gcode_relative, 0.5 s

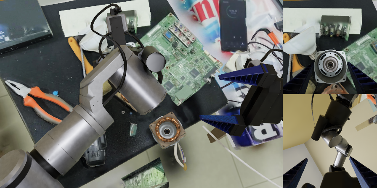R 343 -84 248, 12 96 24, -55 27 -79, 103. L 503 84 29, 48 7 -87, 14 -99 0, 81. Camera 185 59 1022, 22 -1 -98, -6 -100 0

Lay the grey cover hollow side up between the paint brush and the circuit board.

T1 G91 G1 X0.0 Y0.0 Z0.0 A0.0 B0.0 C0.0 S103.4
T2 G91 G1 X0.5 Y0.1 Z-0.4 A0.0 B0.0 C0.0 S94.4
